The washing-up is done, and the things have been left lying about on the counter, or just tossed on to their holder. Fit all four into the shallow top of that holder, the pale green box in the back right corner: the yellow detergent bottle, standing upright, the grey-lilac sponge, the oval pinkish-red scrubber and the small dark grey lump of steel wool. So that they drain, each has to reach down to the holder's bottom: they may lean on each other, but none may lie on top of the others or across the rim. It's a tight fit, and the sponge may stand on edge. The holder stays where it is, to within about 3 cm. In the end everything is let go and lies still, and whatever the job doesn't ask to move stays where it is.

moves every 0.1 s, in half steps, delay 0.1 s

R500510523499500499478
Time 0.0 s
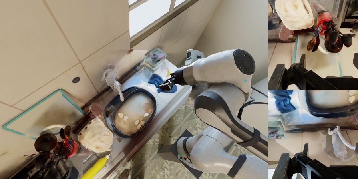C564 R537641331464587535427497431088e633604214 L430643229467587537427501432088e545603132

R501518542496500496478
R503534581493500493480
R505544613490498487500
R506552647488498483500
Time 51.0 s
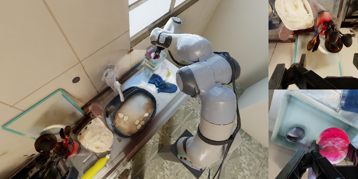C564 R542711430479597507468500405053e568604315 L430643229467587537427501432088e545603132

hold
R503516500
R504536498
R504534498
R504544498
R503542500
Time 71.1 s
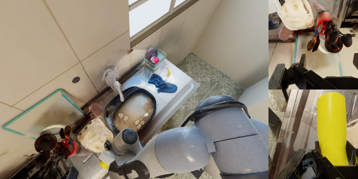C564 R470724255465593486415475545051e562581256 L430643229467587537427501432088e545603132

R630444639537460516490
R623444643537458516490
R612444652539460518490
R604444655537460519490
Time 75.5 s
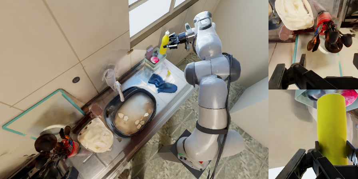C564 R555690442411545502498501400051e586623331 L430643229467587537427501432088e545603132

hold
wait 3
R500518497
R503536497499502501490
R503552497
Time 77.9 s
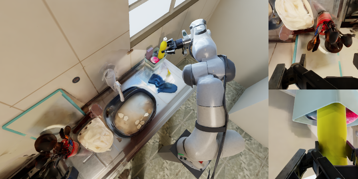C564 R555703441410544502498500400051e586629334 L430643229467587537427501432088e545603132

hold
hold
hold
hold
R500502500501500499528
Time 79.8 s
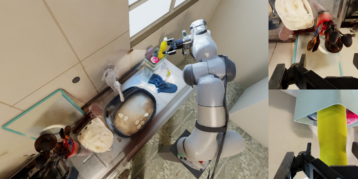C564 R555704442410544503497501400079e587628334 L430643229467587537427501432088e545603132

R565458496
R583446491
R595438488
R592440488497496500500
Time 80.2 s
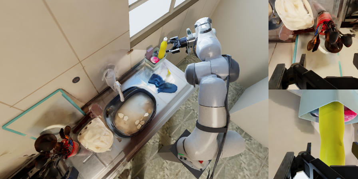C564 R564697442410544506495503400079e590626333 L430643229467587537427501432088e545603132

R583446491496494499500
R573454493494494497500
R566462494494494497500
R552472495496494496500
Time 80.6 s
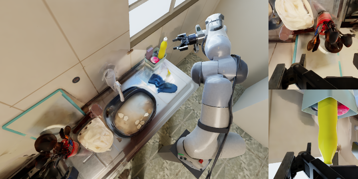C564 R576689442410542507494503400079e596624332 L430643229467587537427501432088e545603132

R541482495494492494500
R527492495494492494500
R517498494494492494500
R511506494494494494500
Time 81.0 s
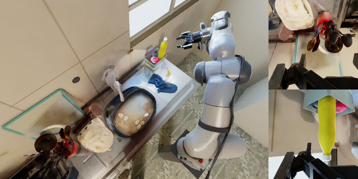C564 R580686442410543507495504400079e598624332 L430643229467587537427501432088e545603132

R510508496493494496500
R510508496493494496500
R510508496493494496500
R508506497497494497500
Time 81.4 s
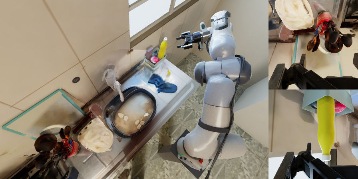C564 R580686441410543505495502400079e599625332 L430643229467587537427501432088e545603132

R507502501
R504496504
R500494506
R497492503
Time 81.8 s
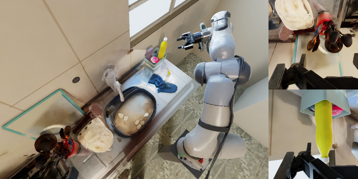C564 R581687441410544503497501400079e600627333 L430643229467587537427501432088e545603132

R496494502
R497496500
hold
hold
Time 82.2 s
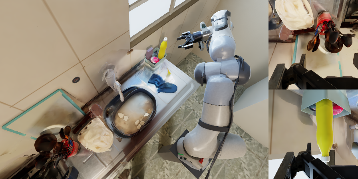C564 R581687441410545503498501400079e600628333 L430643229467587537427501432088e545603132

hold
hold
hold
hold
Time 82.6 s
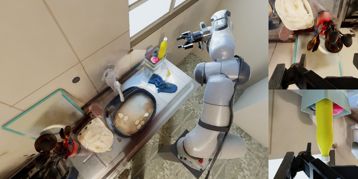C564 R581687441410544503498501400079e600628333 L430643229467587537427501432088e545603132

hold
hold
hold
hold
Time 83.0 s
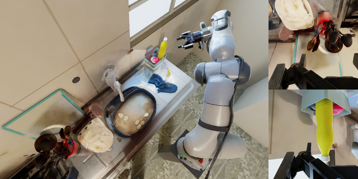C564 R581687441410544503498501400079e600628333 L430643229467587537427501432088e545603132

hold
hold
hold
hold
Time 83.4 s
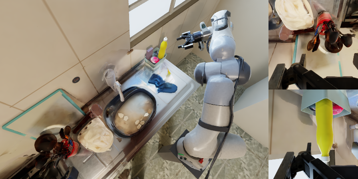C564 R581687441410544503498501400079e600628333 L430643229467587537427501432088e545603132

done
